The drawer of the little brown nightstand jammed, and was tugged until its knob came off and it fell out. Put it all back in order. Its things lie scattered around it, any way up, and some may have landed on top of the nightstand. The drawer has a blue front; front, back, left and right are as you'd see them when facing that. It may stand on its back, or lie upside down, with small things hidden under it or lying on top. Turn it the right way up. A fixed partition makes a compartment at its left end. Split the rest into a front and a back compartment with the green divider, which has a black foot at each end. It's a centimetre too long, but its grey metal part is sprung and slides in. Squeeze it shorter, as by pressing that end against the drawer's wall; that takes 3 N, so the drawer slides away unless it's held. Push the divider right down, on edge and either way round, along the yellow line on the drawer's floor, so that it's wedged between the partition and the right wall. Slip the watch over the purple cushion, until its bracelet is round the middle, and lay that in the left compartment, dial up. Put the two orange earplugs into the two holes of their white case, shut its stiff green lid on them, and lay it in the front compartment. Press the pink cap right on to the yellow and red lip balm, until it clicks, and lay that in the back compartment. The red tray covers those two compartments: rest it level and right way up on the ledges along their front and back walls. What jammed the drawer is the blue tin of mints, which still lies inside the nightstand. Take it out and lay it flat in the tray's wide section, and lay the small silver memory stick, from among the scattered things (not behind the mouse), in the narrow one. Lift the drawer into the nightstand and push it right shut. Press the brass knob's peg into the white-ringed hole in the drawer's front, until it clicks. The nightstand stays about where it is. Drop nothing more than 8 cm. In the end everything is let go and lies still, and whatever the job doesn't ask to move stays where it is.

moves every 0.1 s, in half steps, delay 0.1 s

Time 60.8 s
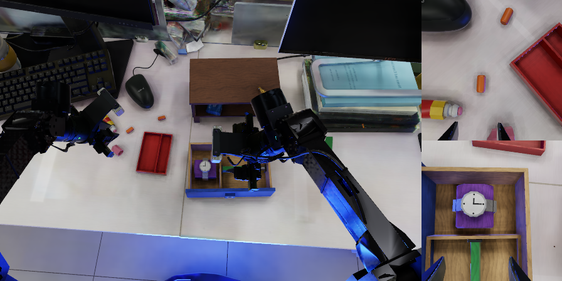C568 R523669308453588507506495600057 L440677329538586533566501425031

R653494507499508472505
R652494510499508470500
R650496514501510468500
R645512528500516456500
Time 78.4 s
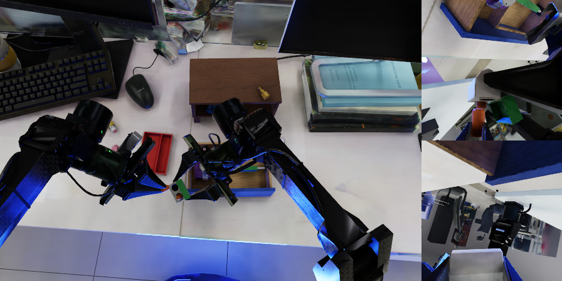C568 R485660287424553462557525421043 L480651284575562477563444555009

L513502505493496495492
L508498499495498494492
L506494495495500494492
L506494495495500494492
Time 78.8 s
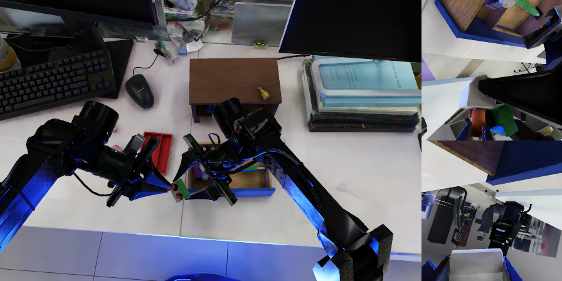C568 R485659287424553463557525421043 L481652286576562478561445557009

L504492496497500494492
L504492496497500494492
L504494496
L502496496
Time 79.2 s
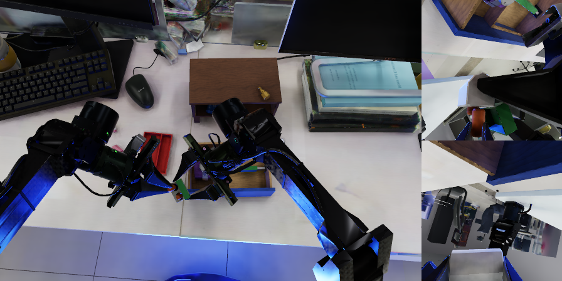C568 R485659287424553463557525421043 L481651285577560478560444557009

hold
hold
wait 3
L500500500500498500492
L500500498502494500492
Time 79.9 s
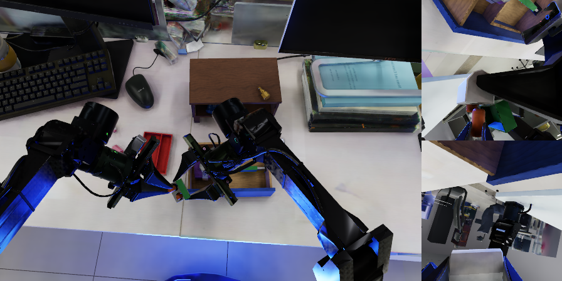C568 R485659287424553463557525421043 L481651285577559478559444558009

hold
hold
L500506504
L501508506
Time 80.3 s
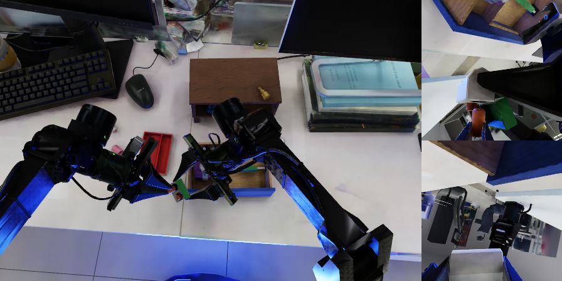C568 R485659287424553463557525421043 L481651285578559480558443559009

L503510506
L503512506
L505512506
L505514508
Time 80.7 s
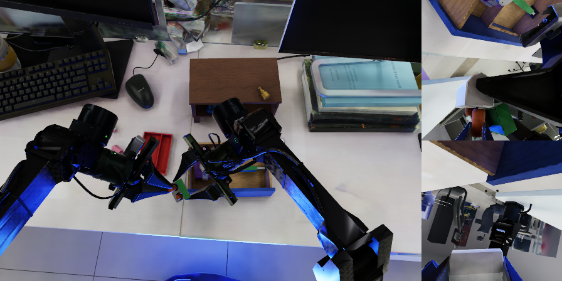C568 R485659287424553463557525421043 L482652285578559480558443558009

L503510506
L500508504
L500506502
L500504500
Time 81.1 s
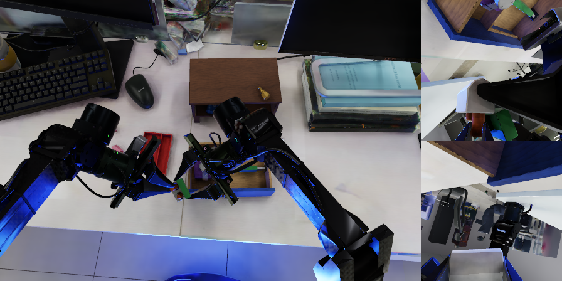C568 R485660287424553463556525421043 L482653286578559480558443558009

L500504500
L500506500
L498504500
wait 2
L498502500498500502514
L498502500498500502508
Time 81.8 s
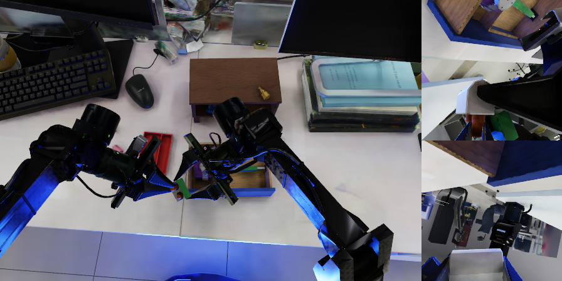C568 R485660287424553463556525421043 L482654286578559480558444559015

L498502500500500502505
hold
hold
hold
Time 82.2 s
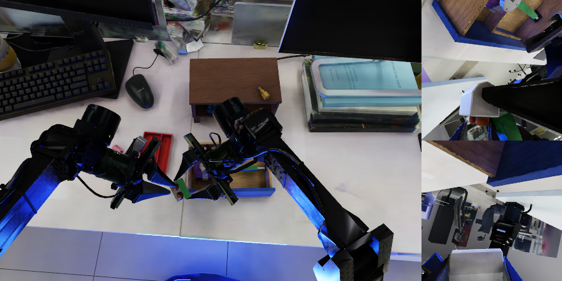C568 R485660287424553463556525421043 L482654286578560480558444559017

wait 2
L496488496
L489478493502500498500
L487468485500502504506
L484464479501502510506
L496480474505506530540
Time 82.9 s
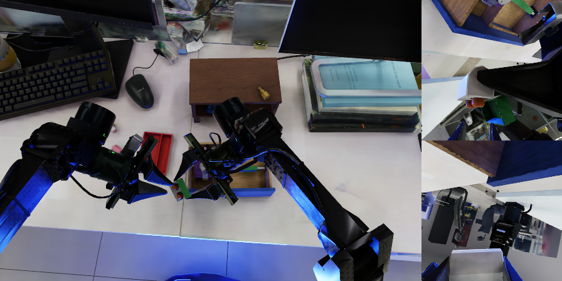C568 R485660287424553463556525421043 L480648284575564481561445557029

L507496473506508546537
L510504479504506544539
L503508488501502534522
L500518498498500520510
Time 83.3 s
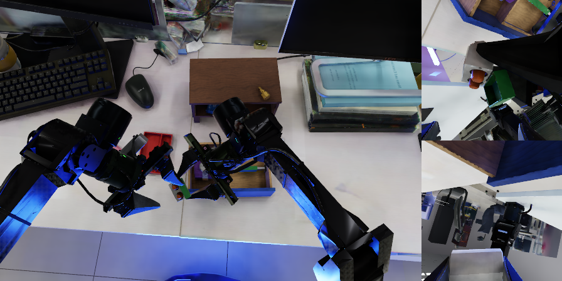C568 R485660287424553463556525421043 L482647281558579481575457551074

L502522504497498510500
L503530508
L501538512
L488530503
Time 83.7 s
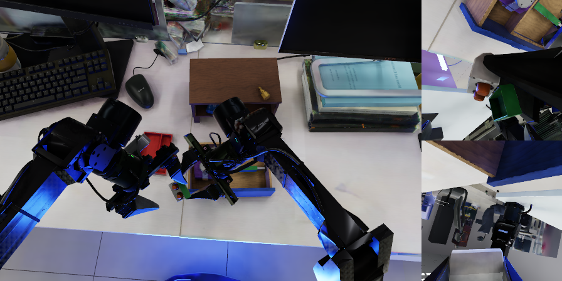C568 R485660287424553463556525421043 L483652282555581481576461552075

L477518494
L468508485
L460508482
L460520486
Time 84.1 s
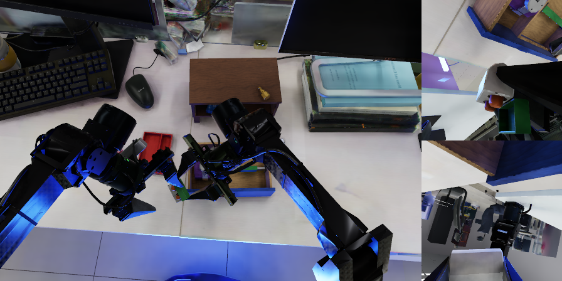C568 R485660287424553462557525421043 L479652280557580481575459552076

L463530488
L475530494
L486524501
L494514503
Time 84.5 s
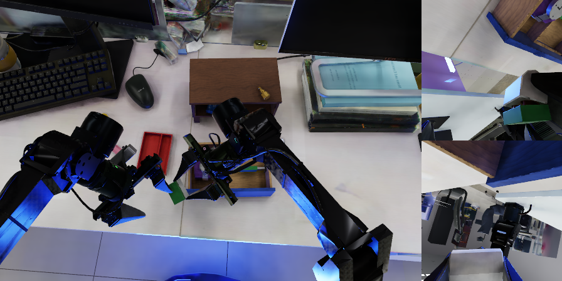C568 R485660287424554463556525421043 L475656279556581481575460552076

L496512500
L496510500
L496508500
L496508500
L496508498
L496506498
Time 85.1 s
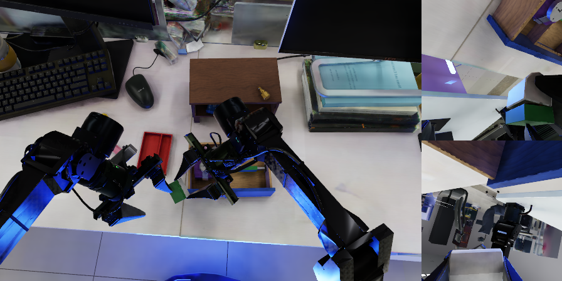C568 R485660288424554463556525421043 L474657279555581481576460552076

L498504500
hold
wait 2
L489482495
L479462492
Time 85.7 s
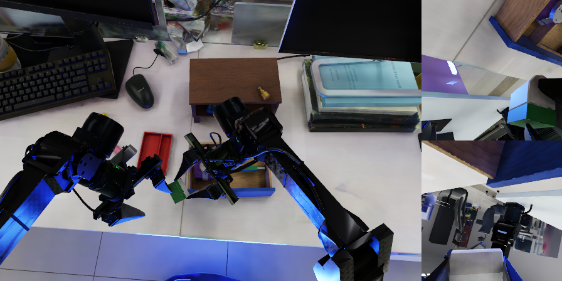C568 R485659287424553463556525421043 L474657279555582481576461552076

R519506506513494489490 L455474530503498510495
R538514516528490477490 L436496570506494520495
R563520524547478461490 L425528600507492529490
R579524529556470452490 L428538607507494533493
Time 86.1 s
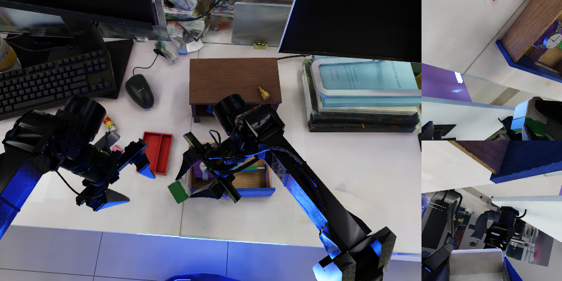C568 R489658289432565466564531430043 L462656291545588486578469555068

R591528529557462446490 L428542611509494533489
R593532531555458442490 L428542611509492533492
R595540531550454439490 L428542611509492533489
R596542533548452437490 L428542611509492533492
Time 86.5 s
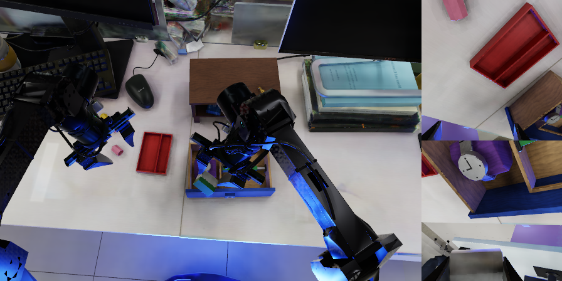C568 R506662295467593482590525465043 L447667318522597494580485558053

R594546533544448435490 L428540611509492533489
R594544537540446434490 L426540612509490533492
R578526535533456447490 L442530586507492527493
R561512530526466459490 L460520560504494520500
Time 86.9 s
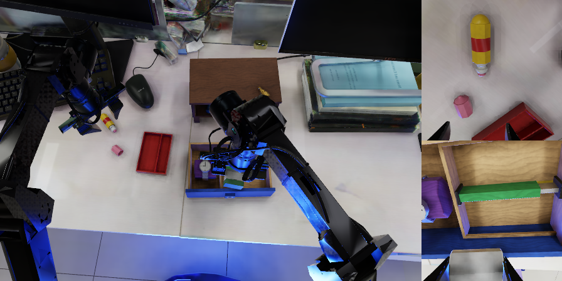C568 R519669299503600497600497498043 L434675338503600500578497562042

R538502520516482474490 L480504526501498510500
R524498516511492485490 L494498505
R515498511505498491490 L502492496
R513498509505500491490 L502492498
